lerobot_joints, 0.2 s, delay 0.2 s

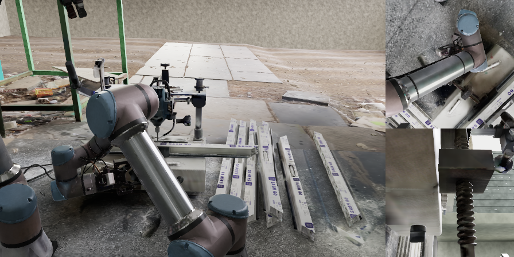R joints 146 -48 89 -38 -148 -88, 319 1 145, 41 -91 3, 1 3 100, 73. L joints 38 -99 37 -42 -94 -1, 262 157 718, 11 -24 -96, 78 62 -7, 87. Camera -765 -224 772, 93 2 -37, 3 -100 1
{"right_j1.pos": 146.5, "right_j2.pos": -47.5, "right_j3.pos": 88.7, "right_j4.pos": -37.7, "right_j5.pos": -148.3, "right_j6.pos": -87.7, "right_grip.pos": 83, "left_j1.pos": 38.1, "left_j2.pos": -98.8, "left_j3.pos": 36.5, "left_j4.pos": -42.1, "left_j5.pos": -93.8, "left_j6.pos": -1.3, "left_grip.pos": 100}

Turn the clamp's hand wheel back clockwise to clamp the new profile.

{"right_j1.pos": 146.5, "right_j2.pos": -47.8, "right_j3.pos": 88.6, "right_j4.pos": -37.4, "right_j5.pos": -148.3, "right_j6.pos": -87.7, "right_grip.pos": 100, "left_j1.pos": 38.1, "left_j2.pos": -98.8, "left_j3.pos": 36.5, "left_j4.pos": -42.1, "left_j5.pos": -93.8, "left_j6.pos": -1.3, "left_grip.pos": 100}
